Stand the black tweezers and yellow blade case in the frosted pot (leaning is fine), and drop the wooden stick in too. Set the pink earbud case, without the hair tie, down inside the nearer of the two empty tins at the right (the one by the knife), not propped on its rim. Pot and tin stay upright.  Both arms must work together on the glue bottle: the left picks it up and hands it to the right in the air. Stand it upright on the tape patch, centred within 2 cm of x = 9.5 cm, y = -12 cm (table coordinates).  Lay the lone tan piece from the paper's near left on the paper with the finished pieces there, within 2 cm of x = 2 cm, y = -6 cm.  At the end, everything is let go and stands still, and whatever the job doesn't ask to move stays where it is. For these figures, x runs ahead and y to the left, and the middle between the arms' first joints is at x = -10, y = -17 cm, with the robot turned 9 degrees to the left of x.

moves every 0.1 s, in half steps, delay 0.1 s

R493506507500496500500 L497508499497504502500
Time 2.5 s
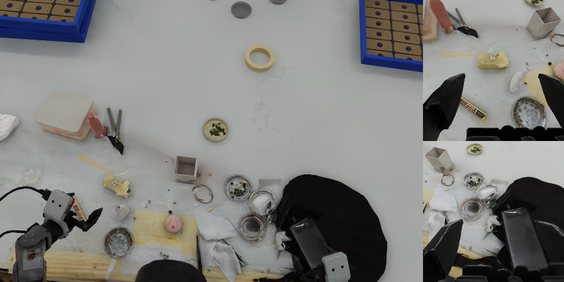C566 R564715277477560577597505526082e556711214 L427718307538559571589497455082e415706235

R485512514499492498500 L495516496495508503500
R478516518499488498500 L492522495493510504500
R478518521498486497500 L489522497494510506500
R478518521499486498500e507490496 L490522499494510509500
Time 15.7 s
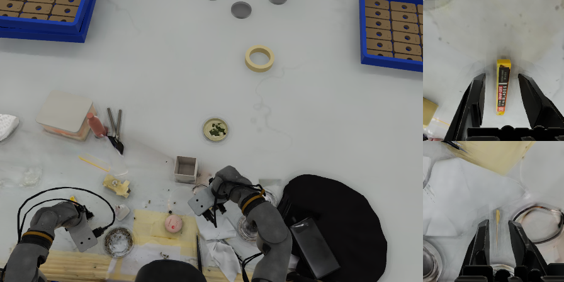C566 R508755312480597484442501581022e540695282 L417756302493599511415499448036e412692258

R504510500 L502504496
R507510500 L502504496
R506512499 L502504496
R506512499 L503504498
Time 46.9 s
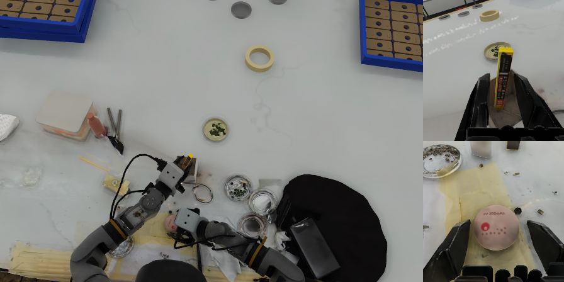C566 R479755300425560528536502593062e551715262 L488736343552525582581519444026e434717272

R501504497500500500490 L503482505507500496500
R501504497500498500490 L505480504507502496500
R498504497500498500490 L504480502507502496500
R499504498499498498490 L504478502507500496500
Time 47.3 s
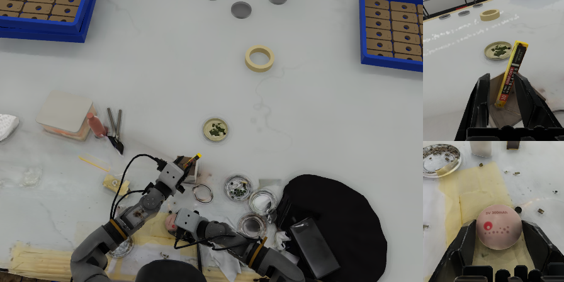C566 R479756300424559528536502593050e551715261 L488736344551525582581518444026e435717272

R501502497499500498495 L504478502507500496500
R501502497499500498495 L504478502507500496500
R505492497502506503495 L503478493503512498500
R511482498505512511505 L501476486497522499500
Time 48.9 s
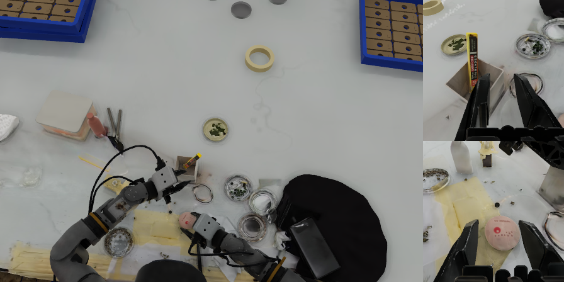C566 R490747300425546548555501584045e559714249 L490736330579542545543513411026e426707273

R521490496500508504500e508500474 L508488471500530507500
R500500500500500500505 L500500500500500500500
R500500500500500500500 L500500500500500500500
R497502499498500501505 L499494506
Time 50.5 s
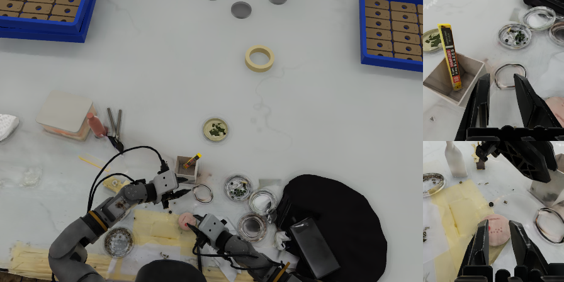C566 R492746301427544552558502581022e560714246 L491739326581548533533509406026e426706274

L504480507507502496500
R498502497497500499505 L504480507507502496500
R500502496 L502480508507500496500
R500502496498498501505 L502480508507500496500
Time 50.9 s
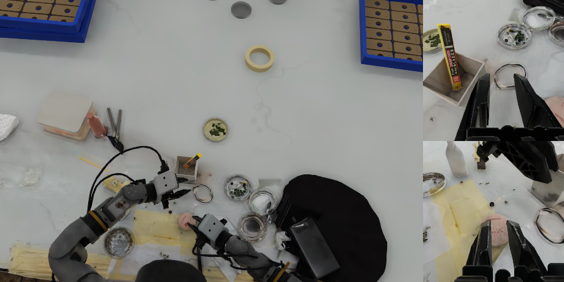C566 R492746300427544551558502581017e560714246 L491738326581548533533509406026e426706274

R498500497 L501482506505500497500
R498502497498500501505 L501484506505500497500
L501484506505500497500
R501502497500500500505 L503484505505500497500
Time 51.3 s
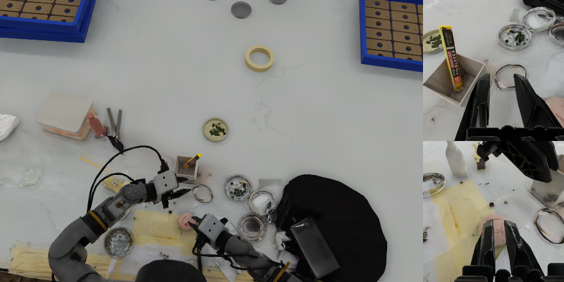C566 R492746300427544552558502581011e560714246 L491738326581548533533510406026e426706274

R500502496 L503484505505500497500
R500502496498500501505 L503484505505500497500
R500504496 L503484505505500497500
R500504496497500499505 L503484505505500497500
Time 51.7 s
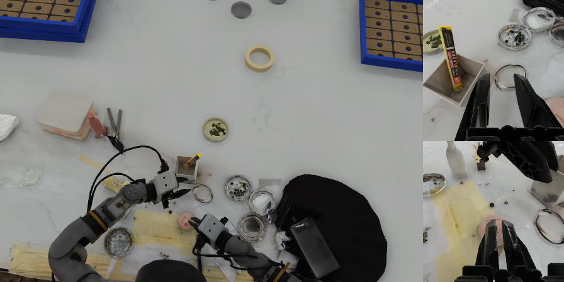C566 R492746300426544552558502581005e560714246 L491738326581548533532510406026e426706274

R498504497 L501486506
R498502497497498499505 L500490504
R498502497 L501494502
R498502497498498501505 L501496502
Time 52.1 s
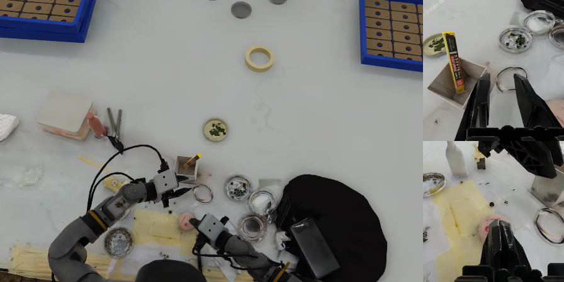C566 R492746300427544551558502581000e560714246 L491737326582547534533511406026e426705274

R500504496
R501504497
R500502496
R500504496
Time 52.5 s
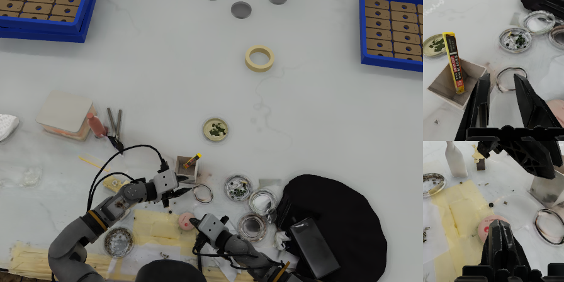C566 R492746301427544552558502581000e560714246 L491737326582546534533511406026e426705274

R500504496
R500502496498500501540
R500502496497500499540
R500504496497500499540
R500504496497500499540
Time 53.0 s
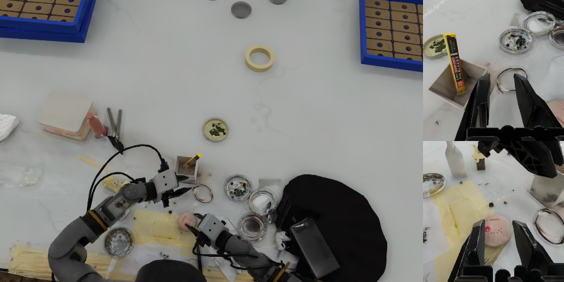C566 R492746301427544552558502581037e560714246 L491736326582546534533511406026e426705274

R500502496498500501528
R500502496498500501513
R498502497
R498502497
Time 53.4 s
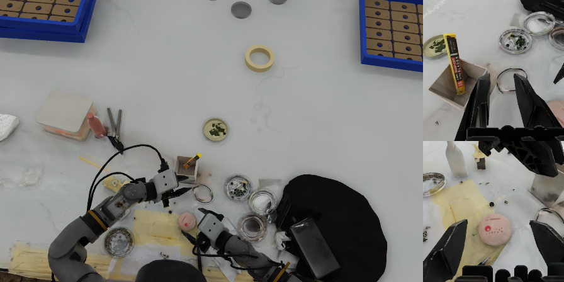C566 R492746300427544551558502581071e560714246 L491736326582546534533511406026e426705274

R498502497
R498502497
R496510498496500498500
R492518498494500494500
R492526498492498491500
R493528497491498489500
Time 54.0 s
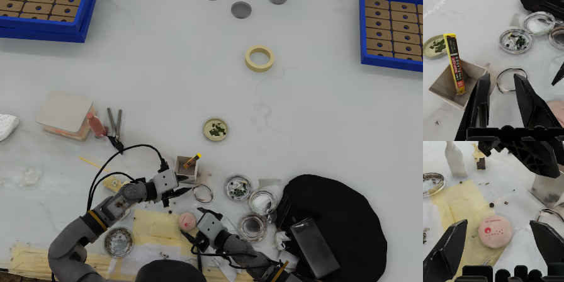C566 R491746301427545551558502581071e559714247 L491736326582546534533511406026e426705274

R493526497492500491500
R492524495491500494500
R494522494491500494500
R495520496493498493500
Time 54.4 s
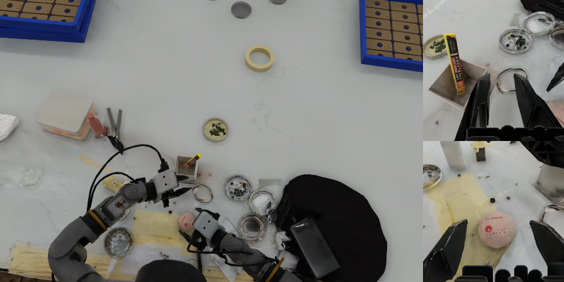C566 R490750301429550549558502581071e558715249 L491736326582546534533511406026e426705274

R495518496494498494500
R495518496492500495500
R497516495493500497500
R495514496495500496500
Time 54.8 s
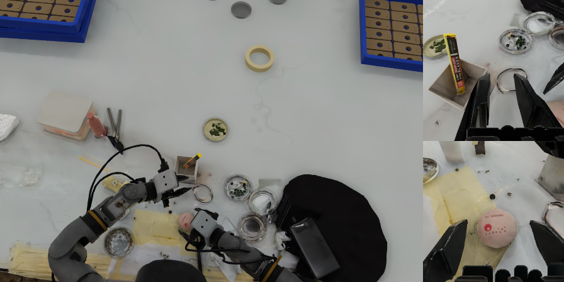C566 R490752302431554548558501581071e557715250 L491736326582546534533511406026e426705274

R494514494495498496500
R494512494495498496500
R497514495494500494500
R495514496493500497500
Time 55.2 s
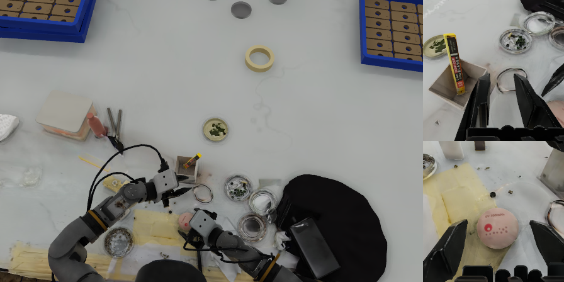C566 R489753302432556548558501582071e556716251 L491736326582546534533511406026e426705274

R494514494493500497500
R494514494493498497500
R494514494494498494500
R495514496495498496500
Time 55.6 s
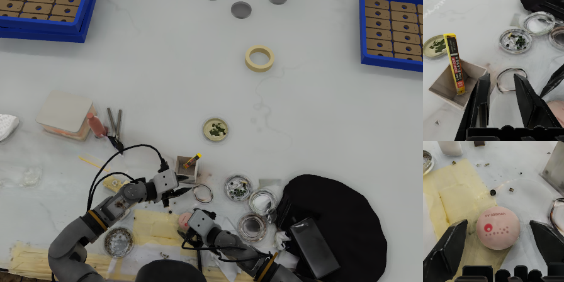C566 R489754302433558547558501581071e555716252 L491736326582546534533511406026e426705274

R496514493493500497500
R497510495
R496506493
R497504495
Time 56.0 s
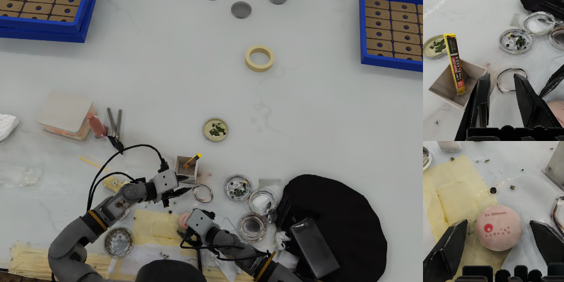C566 R488756302434560546558502581071e555717253 L491736326582546534533511406026e426705274

R497504495
R497504495
R497504495
R497504495
R497504495
R496504493
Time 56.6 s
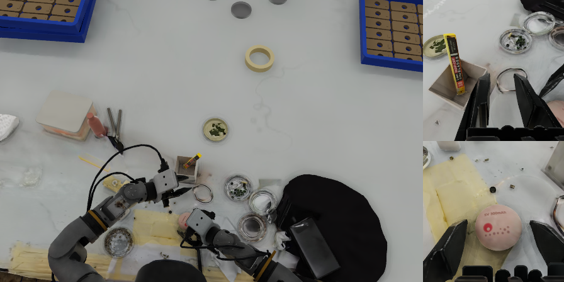C566 R489756302434560546558502581071e554717253 L491736326582546534533511406026e426705274

R497502495
R497502495
R497502495
R497502495
R497502495
R497502495
R497502495
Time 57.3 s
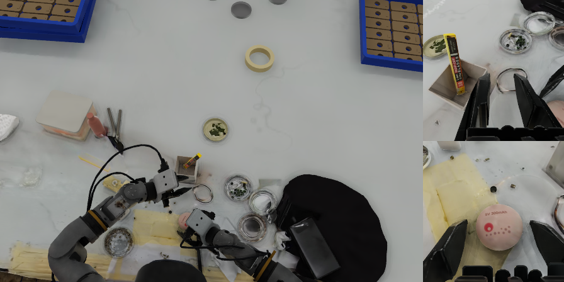C566 R488756302434560546558502581071e554717253 L491736326582546534533511406026e426705274

R498502497
hold
hold
hold
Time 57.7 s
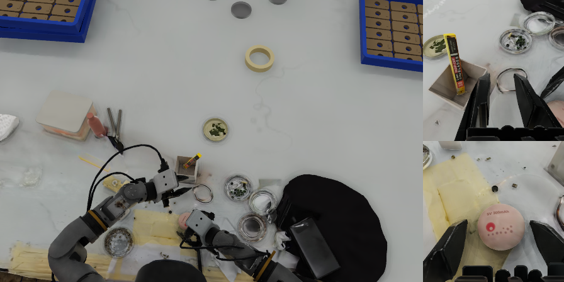C566 R488756301434560545558502581071e554717253 L491736326582546534533511406026e426705274

R500500500
R501500502
R501500502500500500495
R503500501500500500495
R503500501500500500490
R501500502500500500490
R502500503502500499490
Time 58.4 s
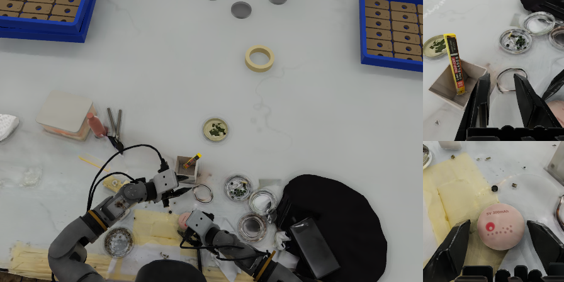C566 R488756301434560545558503581062e554717253 L491736326582546534533511406026e426705274

R502500503502500499490
R501498502502500499490
R501500502500500500490
R501500502500500500490
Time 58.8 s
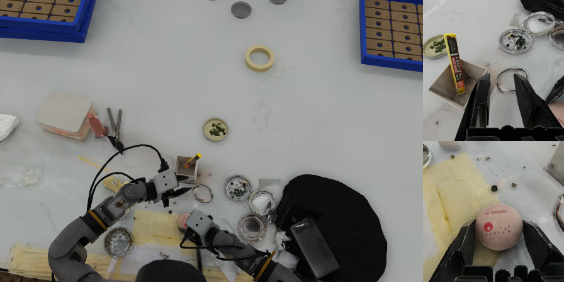C566 R488756302434560545558502581050e554717253 L491736326582546534533511406026e426705274

R501500502500500500495
R502498503502500499495
R508490502504504502495 L500500496500502500500
R515480502505508504505 L501500490498504501500
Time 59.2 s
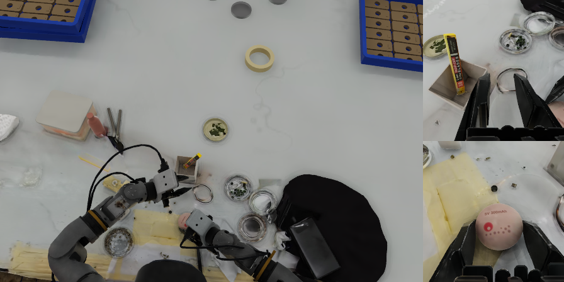C566 R488756301434560545558502581050e555716253 L491736326582546534533511406026e426705274

R520470502506512506500 L502502487498506501500
R520462506507512507500 L504502483498508501500
R515470505506508506500 L503504486498508501500
R519478505505508504500 L504504476498514504500
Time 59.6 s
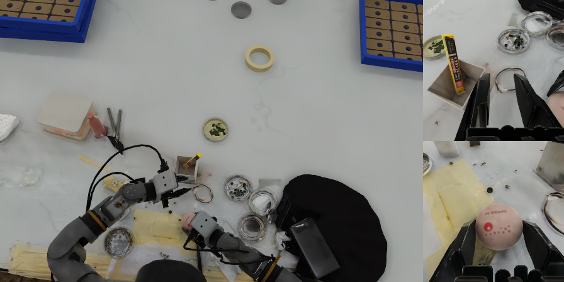C566 R491753301435558550562502578050e557715250 L491736325583546532531511406026e425705274

R523480502503510505500 L506506468497518507500
R530478503503512505500 L506506461496522509500
R528476504506510506500 L507508458497524511500
R519480505505506504500 L504508469498518508500
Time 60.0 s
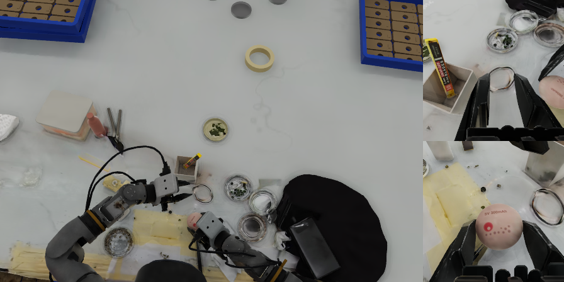C566 R495750301437556553566503575050e560714247 L492736321584548524521511403026e425704274

R518484506505506504500 L504510469498520508500
R521484504504508502500 L504510465497524511500
R527486502504510502500 L504508460497528511500
R523486502504506502500 L503508467497522511500
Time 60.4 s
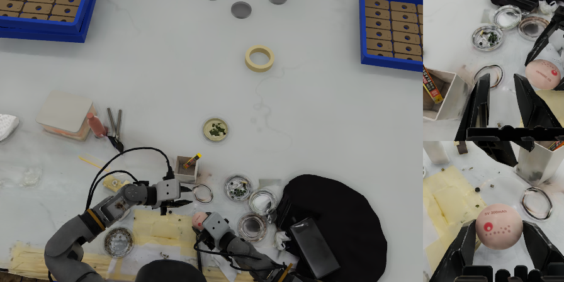C566 R499748301439555557569503572050e562713244 L493736316584552513509510401026e425703275

R521486504504506502500 L503510467497524511500
R525488503504506502500 L504510465498526513500
R527488502504508502500 L503512458498530513500
R521490504504506502500 L503510470498522508500
